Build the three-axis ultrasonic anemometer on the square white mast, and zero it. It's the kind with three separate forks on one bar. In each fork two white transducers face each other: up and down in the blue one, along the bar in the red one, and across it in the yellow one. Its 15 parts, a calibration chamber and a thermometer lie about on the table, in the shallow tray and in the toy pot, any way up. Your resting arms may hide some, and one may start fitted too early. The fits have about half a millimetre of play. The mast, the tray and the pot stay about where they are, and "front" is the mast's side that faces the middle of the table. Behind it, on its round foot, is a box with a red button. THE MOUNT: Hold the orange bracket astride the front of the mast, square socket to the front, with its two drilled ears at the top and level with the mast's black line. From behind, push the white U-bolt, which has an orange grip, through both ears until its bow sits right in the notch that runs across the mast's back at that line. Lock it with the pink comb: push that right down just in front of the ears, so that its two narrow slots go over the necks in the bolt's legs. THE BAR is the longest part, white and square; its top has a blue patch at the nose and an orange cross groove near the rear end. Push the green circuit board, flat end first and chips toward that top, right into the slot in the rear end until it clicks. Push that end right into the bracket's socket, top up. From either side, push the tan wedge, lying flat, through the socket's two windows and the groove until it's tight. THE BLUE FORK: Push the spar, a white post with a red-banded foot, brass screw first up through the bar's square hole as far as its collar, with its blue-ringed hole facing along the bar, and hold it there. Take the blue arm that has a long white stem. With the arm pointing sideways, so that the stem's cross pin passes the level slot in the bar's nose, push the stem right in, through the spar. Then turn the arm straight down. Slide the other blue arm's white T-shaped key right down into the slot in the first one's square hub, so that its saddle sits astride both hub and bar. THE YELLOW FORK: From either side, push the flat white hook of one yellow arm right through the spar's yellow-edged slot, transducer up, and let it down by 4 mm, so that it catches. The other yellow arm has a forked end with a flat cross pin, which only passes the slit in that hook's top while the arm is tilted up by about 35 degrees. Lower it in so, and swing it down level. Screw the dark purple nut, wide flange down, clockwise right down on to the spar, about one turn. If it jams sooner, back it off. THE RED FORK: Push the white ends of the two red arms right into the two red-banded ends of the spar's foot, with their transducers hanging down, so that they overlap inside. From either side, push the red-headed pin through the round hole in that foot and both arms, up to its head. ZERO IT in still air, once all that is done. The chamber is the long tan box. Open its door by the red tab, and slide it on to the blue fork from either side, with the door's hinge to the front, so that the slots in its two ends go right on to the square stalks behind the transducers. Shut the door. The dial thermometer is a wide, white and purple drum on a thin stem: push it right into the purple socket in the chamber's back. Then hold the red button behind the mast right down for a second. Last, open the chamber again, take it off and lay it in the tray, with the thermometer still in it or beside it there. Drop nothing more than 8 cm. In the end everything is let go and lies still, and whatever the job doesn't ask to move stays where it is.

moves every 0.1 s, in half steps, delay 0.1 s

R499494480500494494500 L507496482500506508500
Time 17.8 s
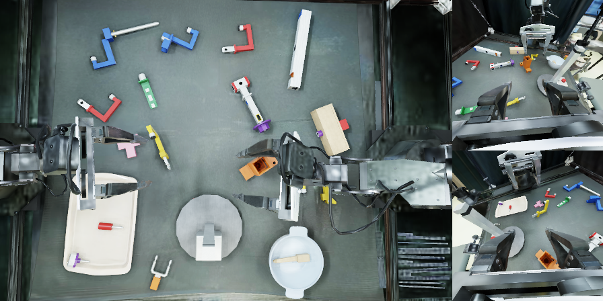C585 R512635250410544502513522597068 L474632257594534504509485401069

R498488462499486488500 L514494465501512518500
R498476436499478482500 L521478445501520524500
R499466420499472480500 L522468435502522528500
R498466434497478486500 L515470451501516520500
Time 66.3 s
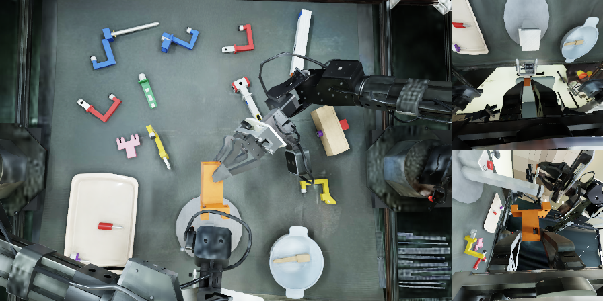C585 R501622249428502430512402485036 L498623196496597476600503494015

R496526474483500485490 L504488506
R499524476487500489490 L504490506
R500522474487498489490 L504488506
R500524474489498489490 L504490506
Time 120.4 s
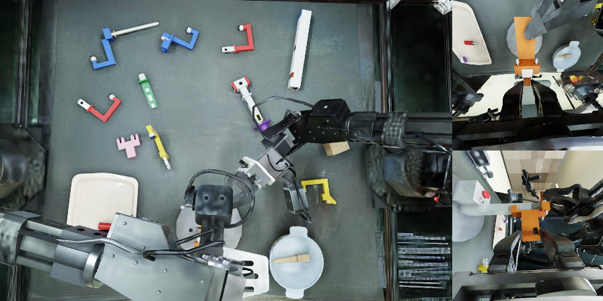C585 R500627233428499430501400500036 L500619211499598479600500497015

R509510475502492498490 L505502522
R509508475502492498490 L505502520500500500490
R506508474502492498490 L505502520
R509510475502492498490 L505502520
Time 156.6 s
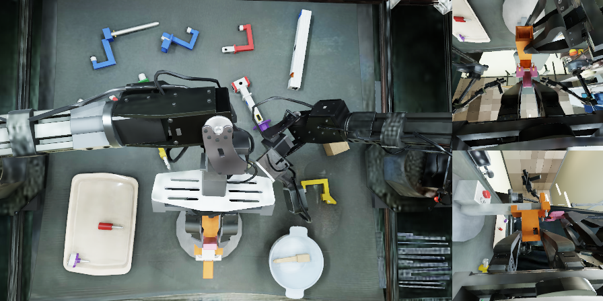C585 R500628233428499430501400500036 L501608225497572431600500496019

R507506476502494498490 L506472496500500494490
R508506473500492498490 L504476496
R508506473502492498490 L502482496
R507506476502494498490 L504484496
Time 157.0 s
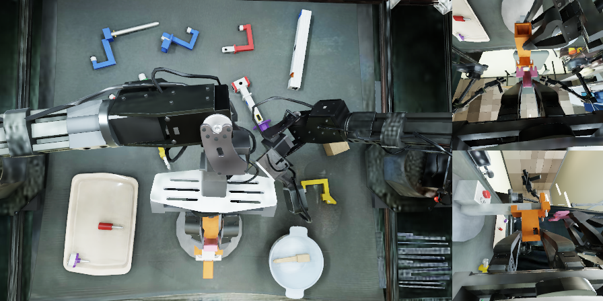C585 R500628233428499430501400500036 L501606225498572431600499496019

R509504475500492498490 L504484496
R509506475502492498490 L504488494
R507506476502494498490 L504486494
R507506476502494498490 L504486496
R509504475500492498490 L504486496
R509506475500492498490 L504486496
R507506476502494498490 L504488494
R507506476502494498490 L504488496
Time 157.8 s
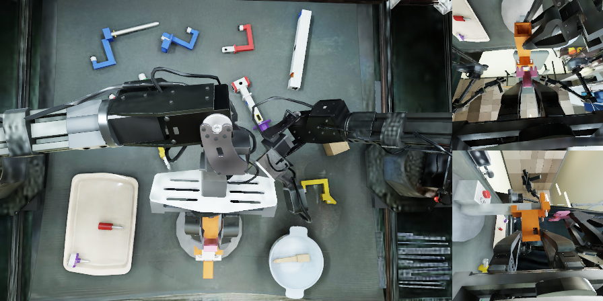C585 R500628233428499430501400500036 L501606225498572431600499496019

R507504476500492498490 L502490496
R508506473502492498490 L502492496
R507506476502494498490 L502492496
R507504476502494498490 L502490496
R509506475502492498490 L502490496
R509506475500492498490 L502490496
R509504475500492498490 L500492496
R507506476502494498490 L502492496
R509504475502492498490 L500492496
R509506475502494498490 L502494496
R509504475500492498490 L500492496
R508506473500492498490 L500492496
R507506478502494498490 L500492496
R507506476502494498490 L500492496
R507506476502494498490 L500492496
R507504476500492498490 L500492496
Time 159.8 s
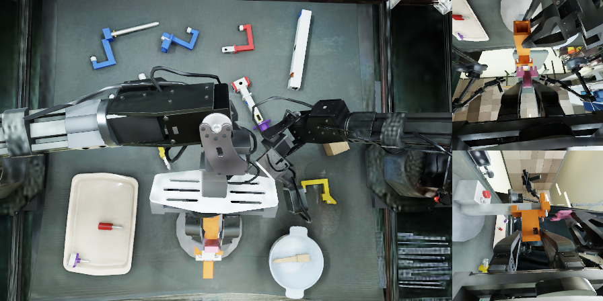C585 R500628233428499430501400500036 L501605224498572431600498496019

R509504475500492498490 L500496496
R509504475500492498490 L500496496
R507506476502494498490 L500496496
R507506476502494498490 L500496496
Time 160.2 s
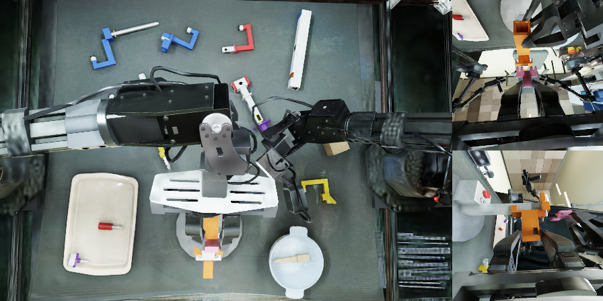C585 R500628233428499430501400500036 L501605224498572431600498496019

R508506473500492498490 L500496496
R509504475500492498490 L500496498
R507506476502494498490 L498494496
R507506476502494498490 L498496498
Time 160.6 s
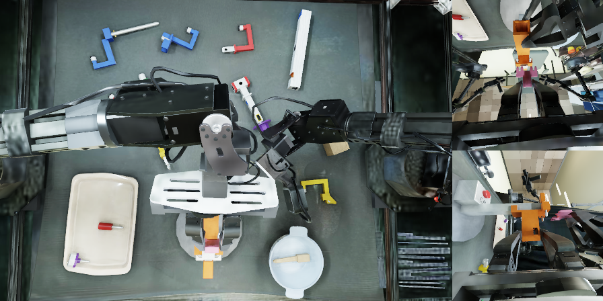C585 R500628233428499430501400500036 L501605224498572431600498496019

R508506473500492498490 L500496500
R509506475500492498490 L500496500
R507506476500494498490
R507506476502494498490
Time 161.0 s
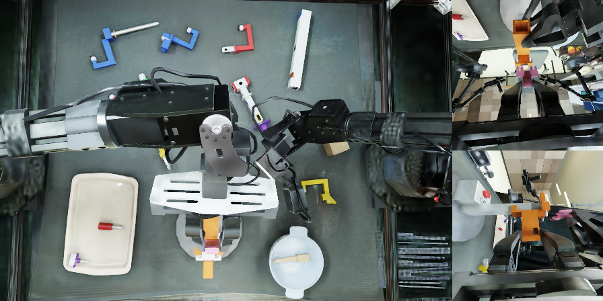C585 R500628233428499430501400500036 L501605224498572431600498496019

R509506475502492498490
R509504475500492498490
R509506475500492498490
R507506476502494498490
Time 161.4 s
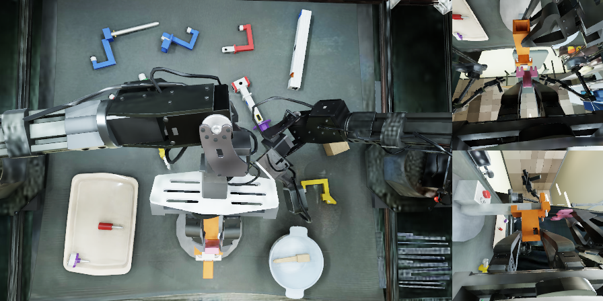C585 R500628233428499430501400500036 L501605224499572431600498496019

R507506476502494498490
R508506473502492498490
R509504475500492498490
R509506475500492498490
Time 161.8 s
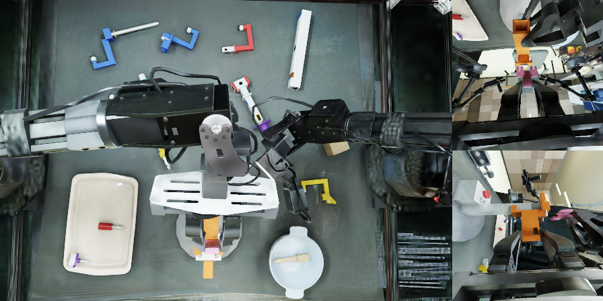C585 R500628233428499430501400500036 L501605224499572431600498496019

R507506476502494498490
R507506476502494498490
R509506475500492498490
R509506475500492498490
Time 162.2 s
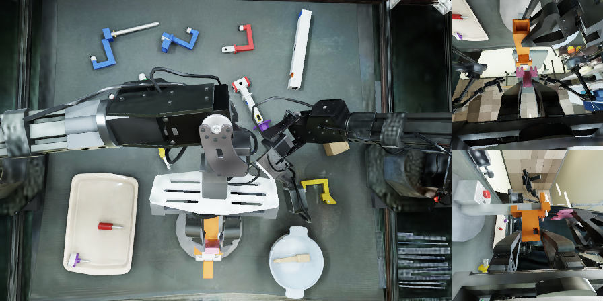C585 R500628233428499430501400500036 L501605224499572431600498496019

R507506476502494498490
R507506476502494498490
R507506476502494498490
R508506473500492498490 L498500498498500500490
R507506476502492498490 L496500494
R507506476502494498490 L494502494496498500490
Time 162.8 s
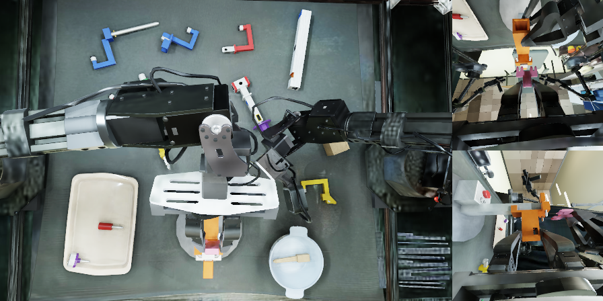C585 R500628233428499430501400500036 L501604224499572430600498496019

R509504475500492498490 L494506494
R509504475500492498490 L494506496
R509506475502492498490 L496506498
R507506476502494498490 L498504498
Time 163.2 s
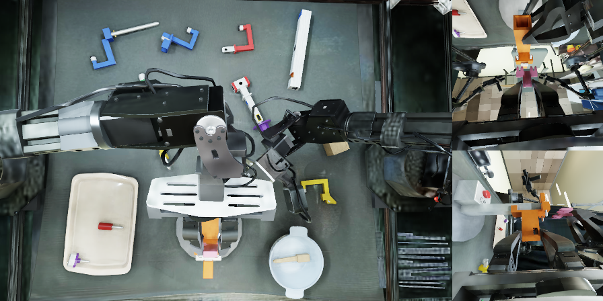C585 R500628233428499430501400500036 L501604223500571429600497497019

R509504475500492498490 L496506498
R509506475500492498490 L498506500
R507506476502494498490 L496506500
R507506476502494498490 L498506500
R509506475502492498490 L498506500
R509504475500492498490 L498506500
R509504475500492498490 L498504500
R507506476502494498490 L498506500
R507506476502494498490 L498506500
R509504475500492498490 L498506500
R509506475500492498490 L498506500
R509504475500492498490 L498504500
R507506476502494498490 L498504500
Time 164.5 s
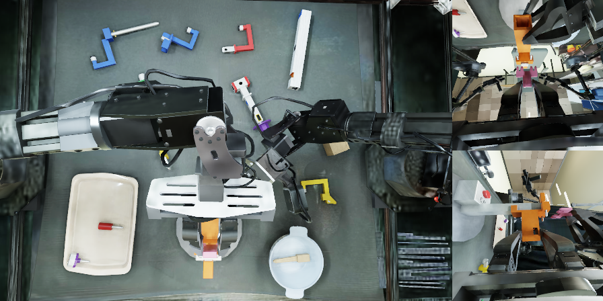C585 R500628233428499430501400500036 L501604223500571429600497497019

R507506476502494498490
R509504475500492498490
R507504476500494498490
R507506476502494498490
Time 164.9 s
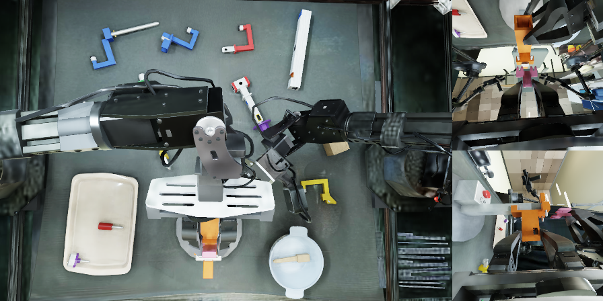C585 R500628233428499430501400500036 L500605223499571429600498497019

R509506475502492498490
R507506476500492498490
R507504476500494498490
R509506475500492498490
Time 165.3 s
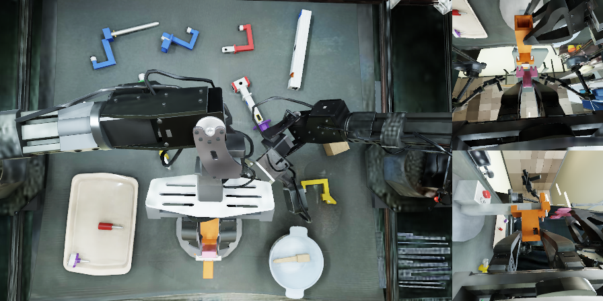C585 R500628233428499430501400500036 L500605223499571429600498497019

R509506475500492498490
R507506476502494498490
R507506476502494498490
R509506475500492498490
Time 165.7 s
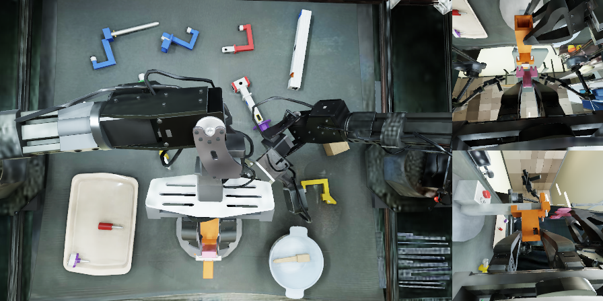C585 R500628233428499430501400500036 L500605223499571429600498497019

R509504475500492498490
R507506476502494498490
R507506476502494498490
R508506473500492498490
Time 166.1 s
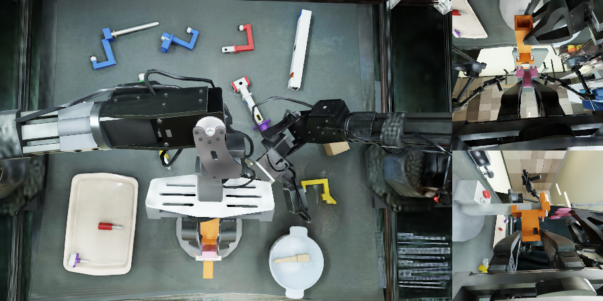C585 R500628233428499430501400500036 L500605223499571429600498497019

R508506473500492498490
R507504476502492498490
R509506475502492498490
R509504475500492498490
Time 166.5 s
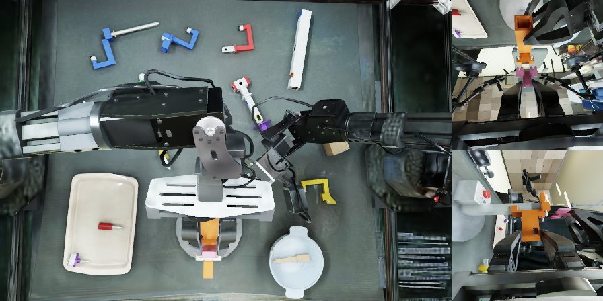C585 R500628233428499430501400500036 L500605223499571429600498497019

R507506476500494498490
R507506476502494498490
R509506475502492498490
R508506473500492498490
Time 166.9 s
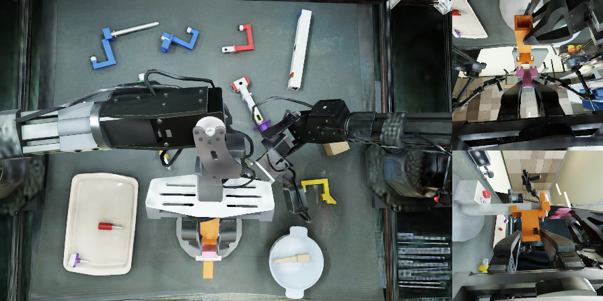C585 R500628233428499430501400500036 L500605223499571429600498497019

R509504475500492498490
R507506476502494498490
R507506476502494498490
R509506475502492498490
R507506476502494498490
R509504475500492498490
R509504475500492498490 L500502498502500500490
R507506476502494498490 L502506498506500500490
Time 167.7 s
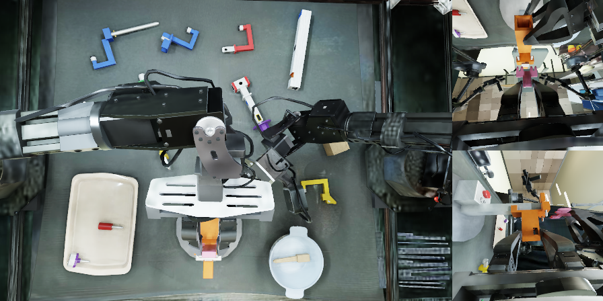C585 R500628233428499430501400500036 L500605223499571429600498497019

R507506476502494498490 L502506498
R509506475502492498490
R507504476500494498490
R507506476502494498490
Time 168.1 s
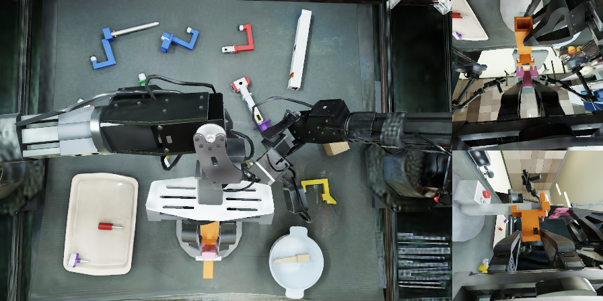C585 R500628233428499430501400500036 L500606222499572431600498496019

R507504476500494498490
R509504475500492498490
R507506476502494498490
R507506478502494498490
R508506473502492498490
R509504475500492498490
R509506475500492498490
R507506476502494498490
R507506476502494498490
R508506473502492498490
R509504475500492498490
R507504476500494498490
R507506476502494498490
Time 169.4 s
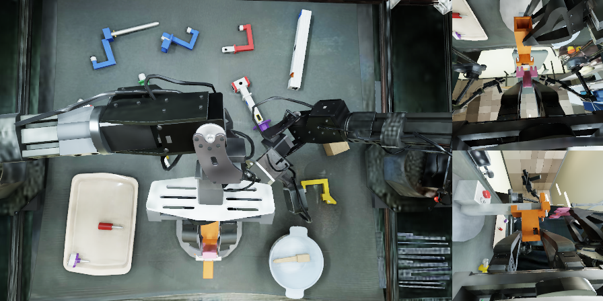C585 R500628233428499430501400500036 L501605222500572431600497497019

R507506478502494498490
R509506475500492498490
R507504476502492498490
R507506476502494498490
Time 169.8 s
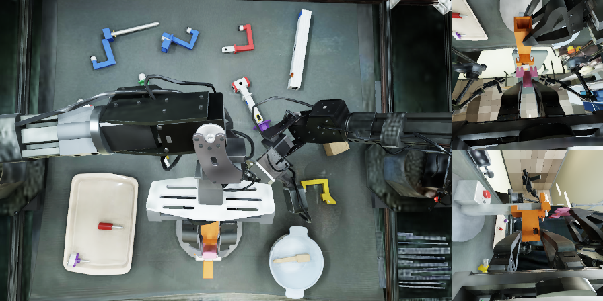C585 R500628233428499430501400500036 L501605222500572431600497497019

R509504475500492498490
R508506473502492498490
R507506476502494498490
R507506476502494498490
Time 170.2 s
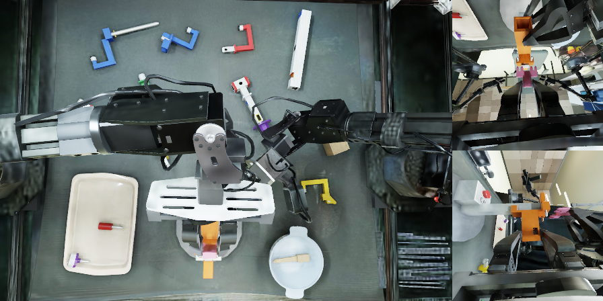C585 R500628233428499430501400500036 L501605222500572431600497497019

R507504476500494498490
R507504476502492498490
R508506473500492498490
R509504475500492498490
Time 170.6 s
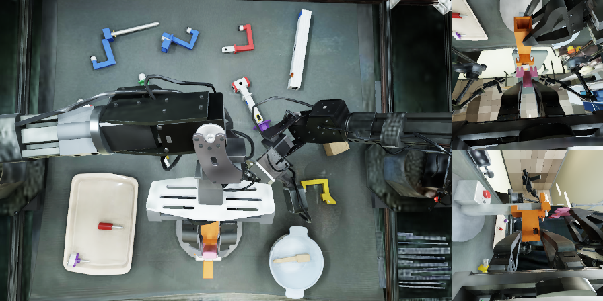C585 R500628233428499430501400500036 L501605222500572431600497497019

R507506476502494498490
R507506476502494498490
R509506475500492498490
R507506476502492498490
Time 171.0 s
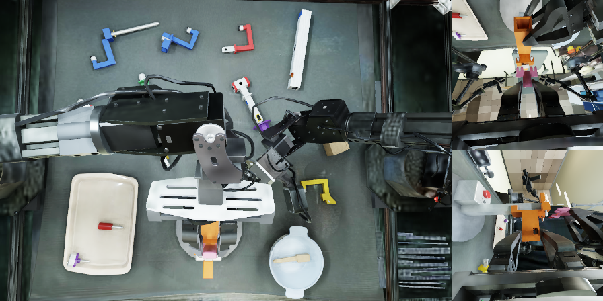C585 R500628233428499430501400500036 L501605222500572431600497497019

R507506476502494498490
R507504476500494498490
R507506476500492498490
R507504476500492498490
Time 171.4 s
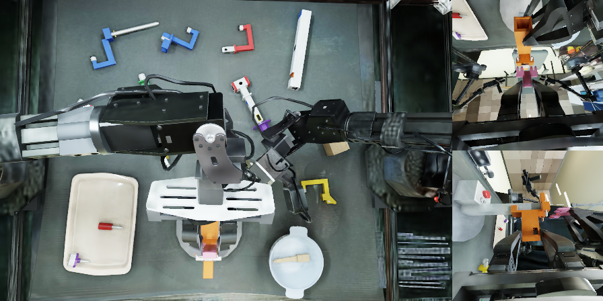C585 R500628233428499430501400500036 L501605222500572431600497497019

R507506476502494498490
R509504475500492498490
R507504476500492498490
R509504475500492498490
R509506475502494498490
R507506476502494498490
R507504476502492498490
R508506473500492498490
R509506475502492498490
R507506476502494498490
R509504475500492498490
R507504476500492498490 L500500502496500500490
R507506476502494498490 L498500504492500502490
R509506475502492498490 L500500502494500500490
R509504475500492498490 L500504506
R507504476500494498490 L498508504
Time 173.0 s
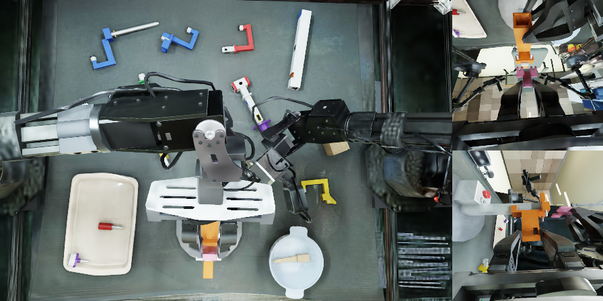C585 R500628233428499430501400500036 L501604222500571429600497497019

R507504476500494498490 L498508504
R509506475502492498490 L498506504
R509506475502492498490 L500506504
R509504475500492498490 L498506502
R507506476500494498490 L500506504
R507506476502494498490 L500506504
R507506478502494498490 L500506504
R509504475500492498490 L500506504
R509504475500492498490 L500506504
R509504475500492498490 L500506504
R507506476502494498490 L500504502
R507506476502494498490 L500506504
R509504475500492498490 L498506502
R508506473500492498490 L498506502
R509506475500492498490 L498506502
R507506476502494498490 L500504502
R507506476502494498490 L500504502
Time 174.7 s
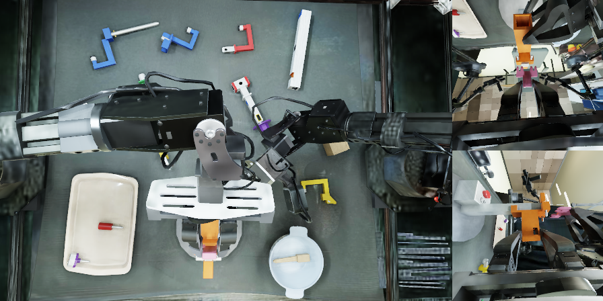C585 R500628233428499430501400500036 L501605222500570429600497497019

R508506473500492498490 L500504502
R509504475500492498490 L500504502
R507506476502494498490 L500504502
R507506476502494498490 L500504502
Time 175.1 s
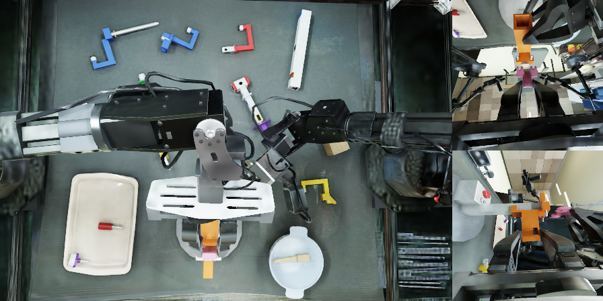C585 R500628233428499430501400500036 L501605222500570429600497497019

R509504475500492498490 L498504502
R509504475500492498490 L500504502
R507504476502494498490
R508506473502492498490
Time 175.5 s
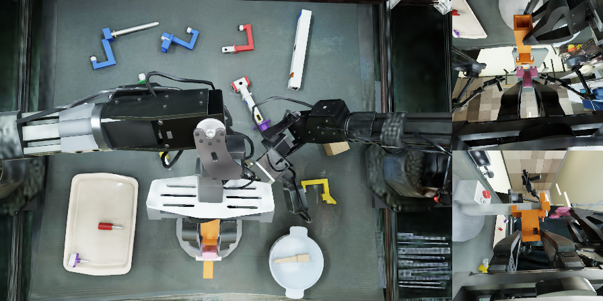C585 R500628233428499430501400500036 L501605222499570429600497497019

R507506476502492498490
R509506475500492498490
R509506475500492498490
R507506476502494498490
R507506476502494498490
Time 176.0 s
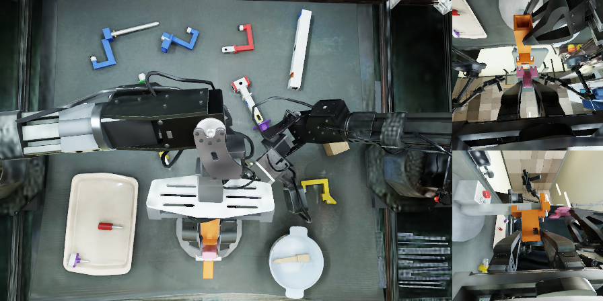C585 R500628233428499430501400500036 L501605222500570429600497497019

R507506476502494498490
R509506475500492498490
R507504476502492498490
R507506476502494498490
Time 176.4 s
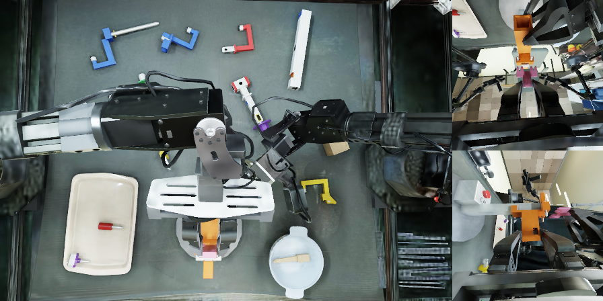C585 R500628233428499430501400500036 L501605222500570429600497497019

R507504476500494498490
R509504475500492498490
R507504476502492498490
R507506476502494498490
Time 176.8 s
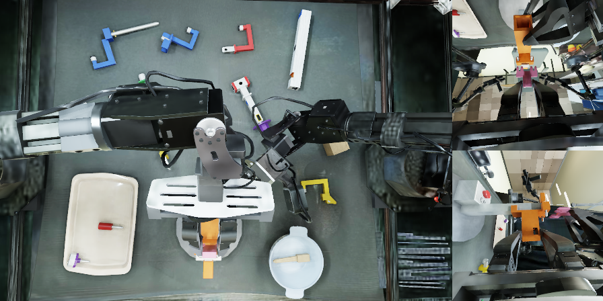C585 R500628233428499430501400500036 L501605222500570429600497497019

R509506475500492498490
R509504475500492498490
R507506476502494498490
R507506476502494498490
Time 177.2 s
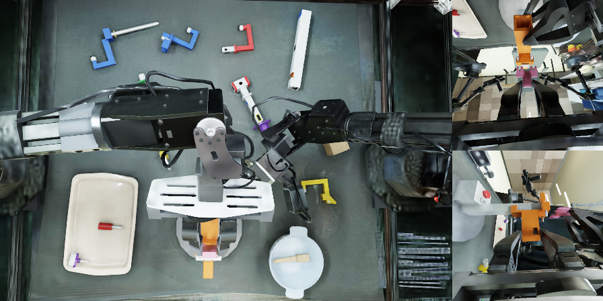C585 R500628233428499430501400500036 L501605222500570429600497497019

R509504475500492498490
R509506475500492498490
R507506476502494498490
R507506476502494498490
